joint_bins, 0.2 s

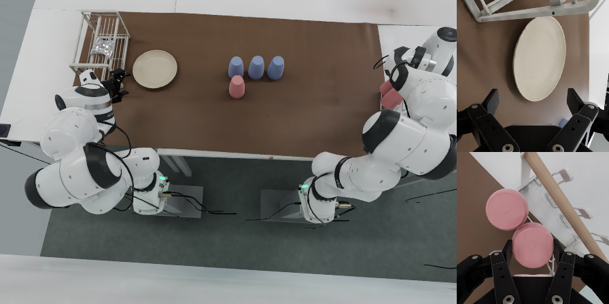R joints -27 -12 -6 -133 -12 128 20, 412 -711 169, 2 -20 -98, -71 -69 12, 60. L joints 9 -35 10 -167 -71 147 19, 407 500 125, 67 -35 -65, 58 -29 76, 87. Camera -222 12 1168, 30 1 -95, 5 -100 0

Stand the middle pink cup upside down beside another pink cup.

130 111 124 127 132 128 124 57 128 128 128 128 128 128 128 255
